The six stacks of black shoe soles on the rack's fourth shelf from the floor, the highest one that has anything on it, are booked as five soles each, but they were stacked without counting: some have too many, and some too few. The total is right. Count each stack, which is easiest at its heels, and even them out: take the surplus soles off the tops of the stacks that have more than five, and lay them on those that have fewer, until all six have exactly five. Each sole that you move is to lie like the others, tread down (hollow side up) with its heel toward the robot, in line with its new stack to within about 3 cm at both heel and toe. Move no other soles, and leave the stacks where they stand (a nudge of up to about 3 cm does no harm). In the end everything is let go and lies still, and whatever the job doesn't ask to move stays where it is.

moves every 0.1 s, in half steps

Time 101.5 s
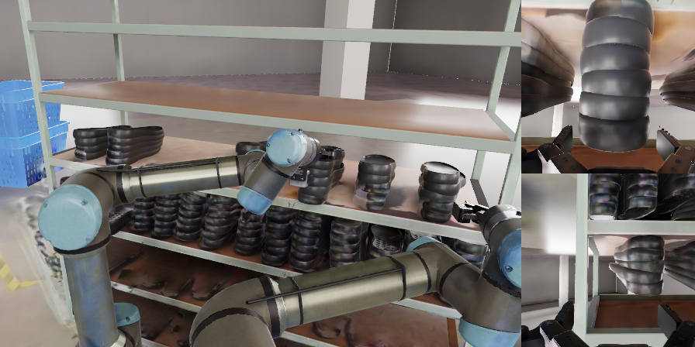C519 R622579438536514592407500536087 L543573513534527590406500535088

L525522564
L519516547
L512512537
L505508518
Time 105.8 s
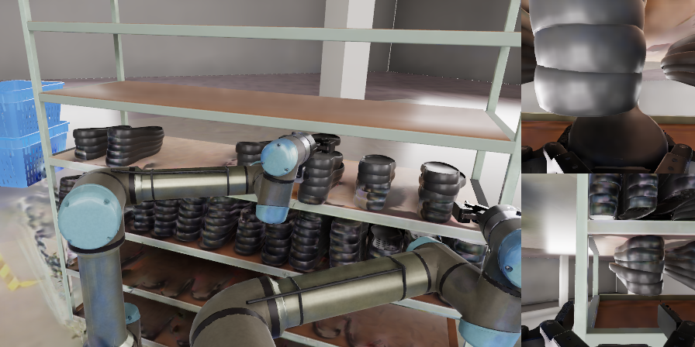C519 R622579438536514592407500536087 L539567526537508593407500537082

L408494558507504496490
L396494563507504496490
L376494567507504496490
L367494567509504497490
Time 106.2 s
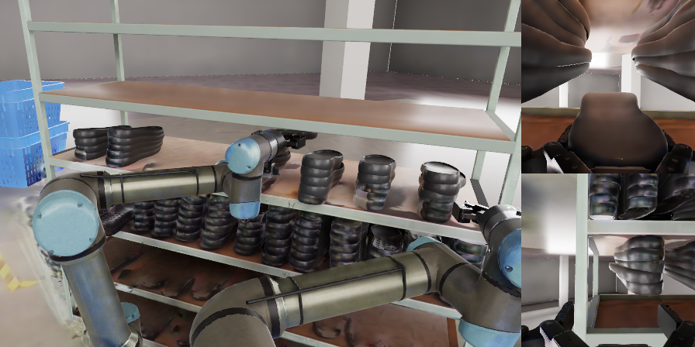C519 R622579438536514592407500536087 L520566537539503592408500539082

L357496568507502498490
L353498567505502497490
L348498567502498499490
L349498566
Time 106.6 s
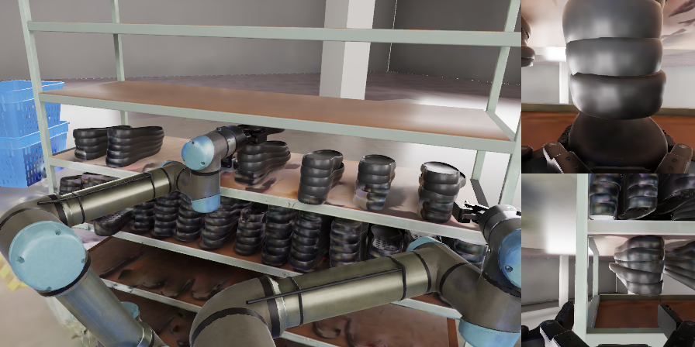C519 R622579438536514592407500536087 L494566550540500592408500540082

L352498562502492499490
L353498558502490499490
L360500556502486499490
L363500553500484500490
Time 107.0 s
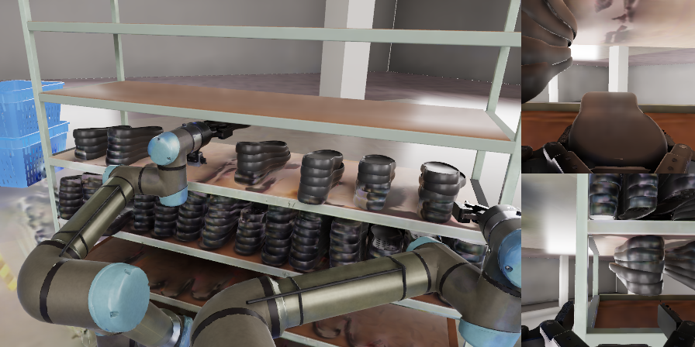C519 R622579438536514592407500536087 L467565561533498594406500533082

L368502557501484498490
L368502559502484499490
L362504563502484499490
L358504562502486501490
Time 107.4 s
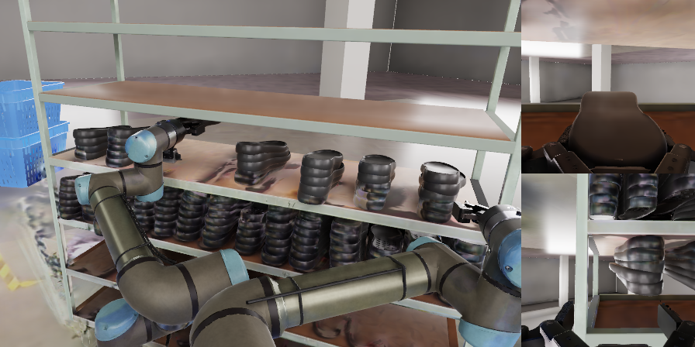C519 R622579438536514592407500536087 L443566572524497597403500524082

L351502558498488499490
L347502552498492501490
L342498547496494501490
L339498544496498501490
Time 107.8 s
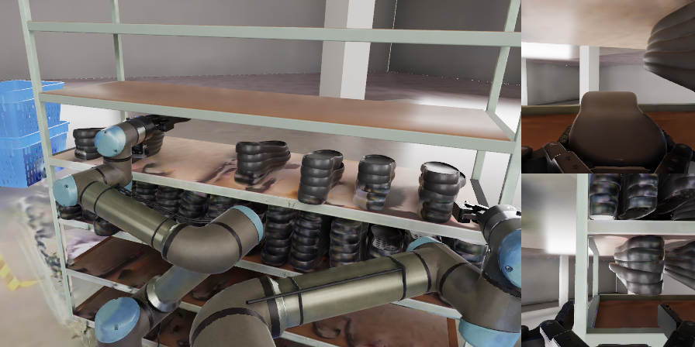C519 R622579438536514592407500536087 L415566581519499598402500519082

L341496544494502500490
L342498547496504501490
L349500553496504501490
L350502553496502501490
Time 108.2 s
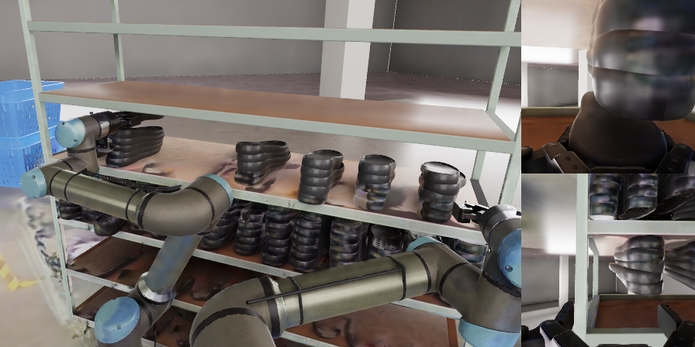C519 R622579438536514592407500536087 L387566590520502598402500520082

L361502553493502502490
L371502547493502502490
L387504542491502502490
L397504536491502502490
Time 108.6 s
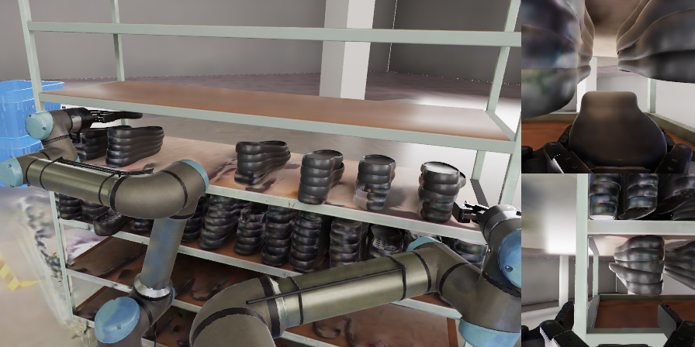C519 R622579438536514592407500536087 L364566599522507597402500522082

L417504527491504502490
L429502523493506502490
L451504519493508502490
L461504518495508503490
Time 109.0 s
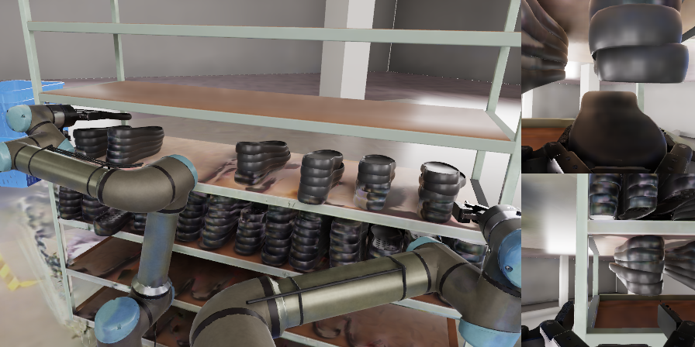C519 R622579438536514592407500536087 L352567603525512596403500525082

L478514517496508501490
L487522515496510501490
L497534510496508501490
L501540504495508503490
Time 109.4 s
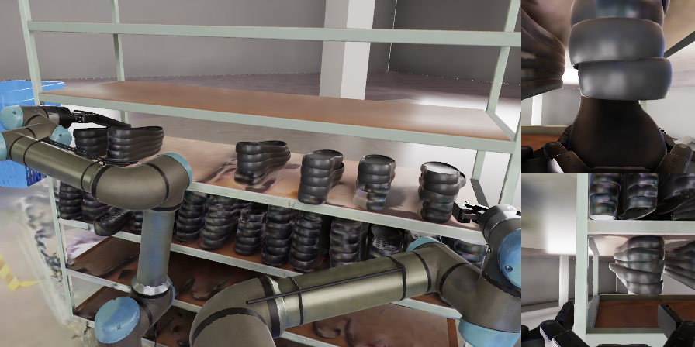C519 R622579438536514592407500536087 L349571605530515594405500530082

L502544501493504502490
L501540498493504502490
L498532499493500502490
L498524499
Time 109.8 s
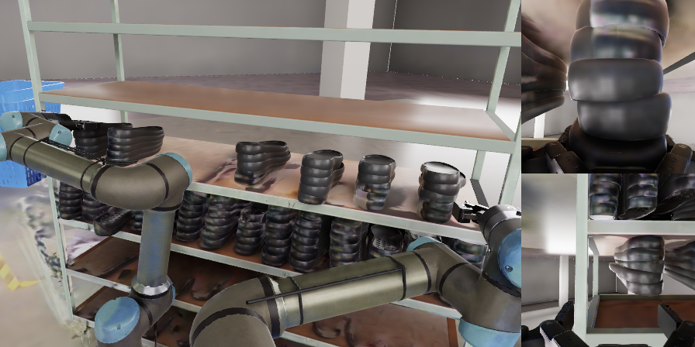C519 R622579438536514592407500536087 L349578605531519593405500532082

L498514499
L501504498
L502500499
hold
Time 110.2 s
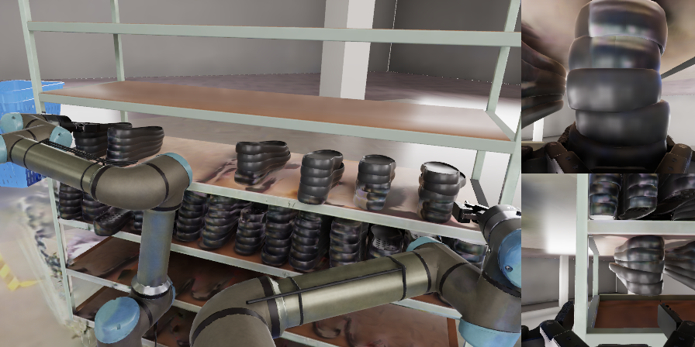C519 R622579438536514592407500536087 L349579605531520593405500532082

hold
hold
hold
L500500500500502500514
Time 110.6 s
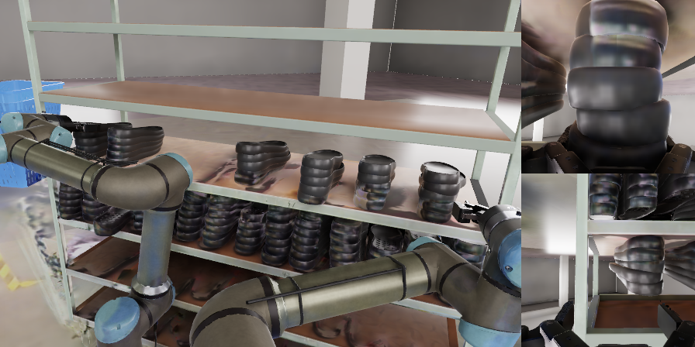C519 R622579438536514592407500536087 L349579605531520593405500532082

L500500500500502500507
L494496486499500502507
L488494469498500501500
L482488449495500503500
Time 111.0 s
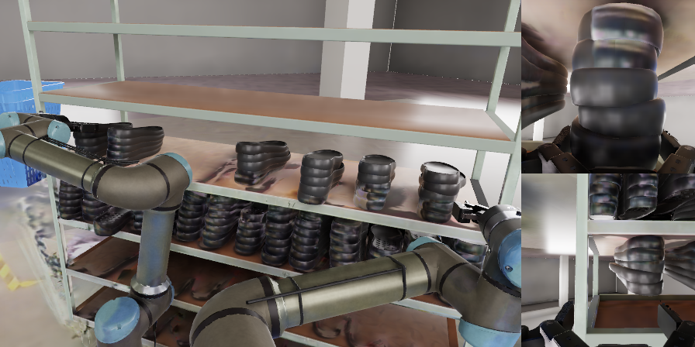C519 R622579438536514592407500536087 L348579602532521593405500532088

L482484442495500503500
L474486432495498503500
L472486427498496501500
L470486424
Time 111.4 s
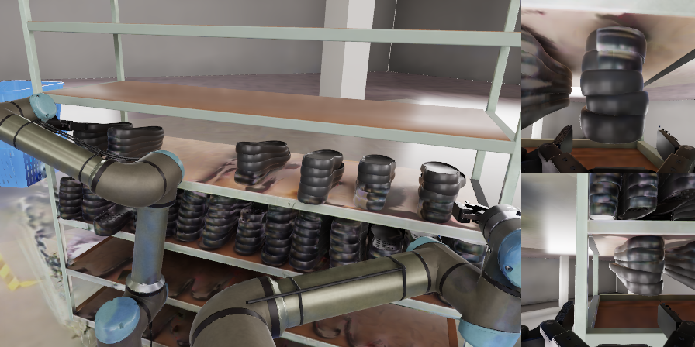C519 R622579438536514592407500536087 L344576589530523593405500531088

L473488429
L477488437504502499500
L481488444505502497500
L487490459507504498500
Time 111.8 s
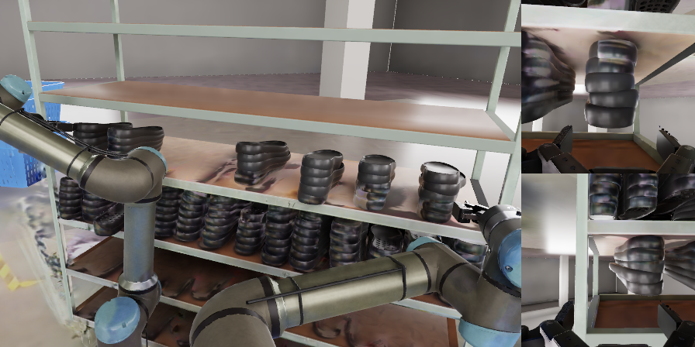C519 R622579438536514592407500536087 L340574578530521593405500531088

L491492468504504499500
L496496484
L498498493
hold
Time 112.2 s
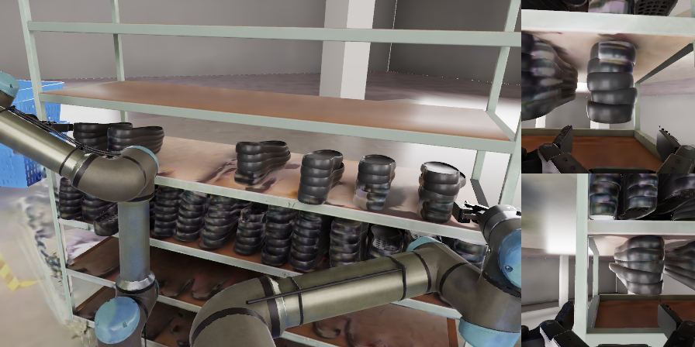C519 R622579438536514592407500536087 L338573575532520593405500532088

hold
hold
hold
hold
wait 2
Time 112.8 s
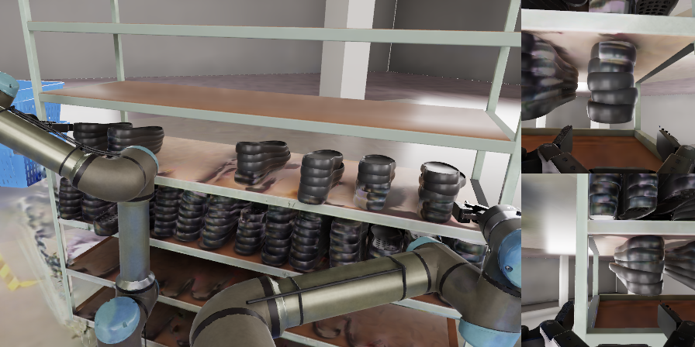C519 R622579438536514592407500536087 L339573575532520593405500532088

hold
hold
hold
hold
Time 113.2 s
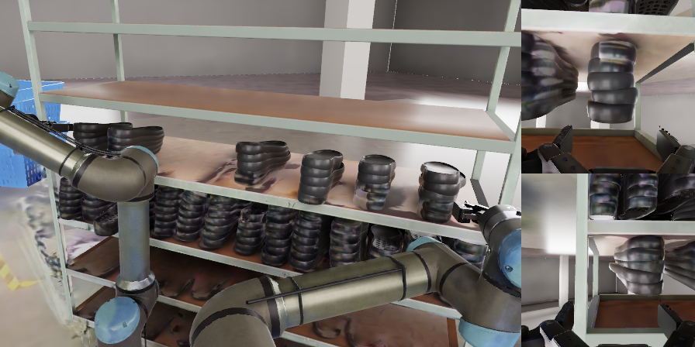C519 R622579438536514592407500536087 L339573575532520593405500532088

hold
hold
hold
hold
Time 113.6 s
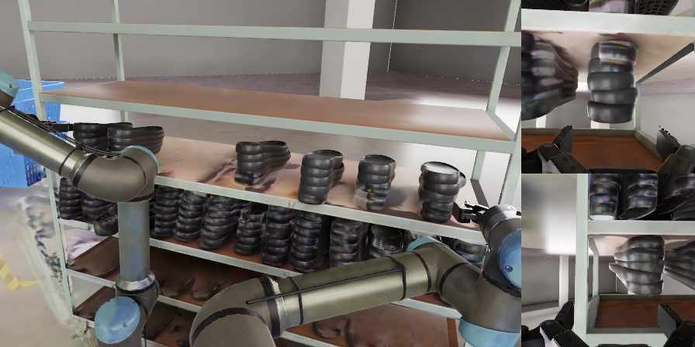C519 R622579438536514592407500536087 L339573575532520593405500532088

done
